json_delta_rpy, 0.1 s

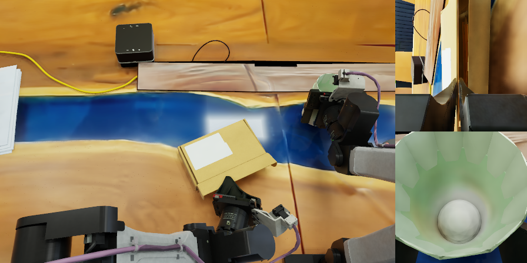R 413 -354 74, 92 -12 -37, -11 -99 4, 82. L 196 -85 78, 87 -35 -33, -42 -22 -88, 2. Camera -7 1 729, 46 -1 -89, -1 -100 1

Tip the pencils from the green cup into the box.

{"right": {"position": {"x": 0.4, "y": 0.0, "z": -2.1}, "rotation": {"roll": 0.0, "pitch": -0.2, "yaw": 0.2}, "grip": 0.89}, "left": {"position": {"x": 0.2, "y": -0.6, "z": 0.4}, "rotation": {"roll": -0.1, "pitch": -0.1, "yaw": 0.0}, "grip": 0.00}}
